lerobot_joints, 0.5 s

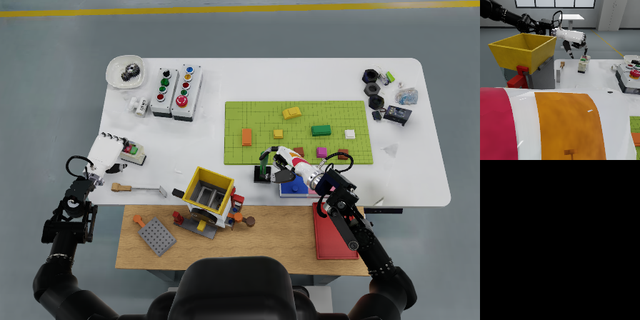R joints 27 -18 68 99 -71 22 -36, 444 -67 216, -2 98 -19, 100 2 0, 43, tips -72 105 182, -80 175 201, -69 120 145, -87 120 134, -108 124 127. L joints -32 37 -49 -48 127 18 -19, 534 366 87, 28 -38 -88, 94 -10 34, 56, tips -1 130 174, 2 206 183, 17 144 132, 32 153 122, 53 161 116. Camera 19 -29 1207, 41 2 -91, 2 -100 -2
{"right_j1.pos": 27.4, "right_j2.pos": -18.4, "right_j3.pos": 67.8, "right_j4.pos": 98.7, "right_j5.pos": -71.5, "right_j6.pos": 22.4, "right_j7.pos": -36.5, "right_grip.pos": 45, "right_thumb_x.pos": -71.6, "right_thumb_y.pos": 105.5, "right_thumb_z.pos": 181.6, "right_index_x.pos": -80.2, "right_index_y.pos": 175.4, "right_index_z.pos": 200.7, "right_middle_x.pos": -69.2, "right_middle_y.pos": 120.0, "right_middle_z.pos": 144.6, "right_ring_x.pos": -87.2, "right_ring_y.pos": 119.6, "right_ring_z.pos": 134.3, "right_little_x.pos": -108.0, "right_little_y.pos": 124.3, "right_little_z.pos": 126.6, "left_j1.pos": -31.7, "left_j2.pos": 37.4, "left_j3.pos": -49.5, "left_j4.pos": -48.3, "left_j5.pos": 126.7, "left_j6.pos": 18.5, "left_j7.pos": -18.5, "left_grip.pos": 60, "left_thumb_x.pos": -1.0, "left_thumb_y.pos": 129.7, "left_thumb_z.pos": 173.7, "left_index_x.pos": 2.5, "left_index_y.pos": 206.5, "left_index_z.pos": 182.7, "left_middle_x.pos": 16.6, "left_middle_y.pos": 143.7, "left_middle_z.pos": 131.8, "left_ring_x.pos": 32.3, "left_ring_y.pos": 152.7, "left_ring_z.pos": 122.3, "left_little_x.pos": 53.1, "left_little_y.pos": 161.3, "left_little_z.pos": 116.1}

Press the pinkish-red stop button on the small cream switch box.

{"right_j1.pos": 30.2, "right_j2.pos": -22.9, "right_j3.pos": 61.5, "right_j4.pos": 103.3, "right_j5.pos": -58.0, "right_j6.pos": 13.6, "right_j7.pos": -44.3, "right_grip.pos": 42, "right_thumb_x.pos": -71.6, "right_thumb_y.pos": 105.4, "right_thumb_z.pos": 181.6, "right_index_x.pos": -80.2, "right_index_y.pos": 175.4, "right_index_z.pos": 200.8, "right_middle_x.pos": -69.2, "right_middle_y.pos": 119.9, "right_middle_z.pos": 144.6, "right_ring_x.pos": -87.2, "right_ring_y.pos": 119.6, "right_ring_z.pos": 134.3, "right_little_x.pos": -108.0, "right_little_y.pos": 124.3, "right_little_z.pos": 126.6, "left_j1.pos": -31.9, "left_j2.pos": 37.5, "left_j3.pos": -49.4, "left_j4.pos": -48.1, "left_j5.pos": 126.6, "left_j6.pos": 18.8, "left_j7.pos": -18.5, "left_grip.pos": 57, "left_thumb_x.pos": -1.0, "left_thumb_y.pos": 129.6, "left_thumb_z.pos": 173.7, "left_index_x.pos": 2.4, "left_index_y.pos": 206.6, "left_index_z.pos": 182.7, "left_middle_x.pos": 16.6, "left_middle_y.pos": 143.7, "left_middle_z.pos": 131.8, "left_ring_x.pos": 32.3, "left_ring_y.pos": 152.7, "left_ring_z.pos": 122.3, "left_little_x.pos": 53.1, "left_little_y.pos": 161.3, "left_little_z.pos": 116.1}
